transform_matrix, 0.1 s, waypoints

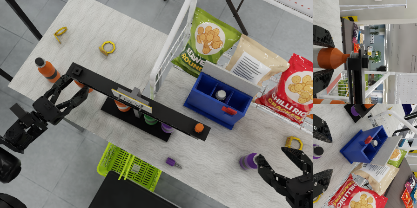R 416 -205 209, 51 49 -71, 70 -72 1, 61. L 383 377 117, 96 -27 -2, -27 -96 1, 46. Camera 208 27 975, 23 12 -96, 46 -89 0
right matrix: 0.504 0.699 0.507 0.416 0.500 -0.715 0.489 -0.205 0.704 0.007 -0.710 0.209; gripper: 0.061
left matrix: 0.023 -0.268 0.963 0.383 0.000 -0.963 -0.268 0.377 1.000 0.006 -0.023 0.117; gripper: 0.046

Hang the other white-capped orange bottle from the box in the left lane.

right matrix: 0.503 0.701 0.506 0.417 0.500 -0.713 0.490 -0.205 0.705 0.007 -0.709 0.210; gripper: 0.062
left matrix: 0.024 -0.269 0.963 0.388 0.001 -0.963 -0.269 0.347 1.000 0.008 -0.023 0.117; gripper: 0.036
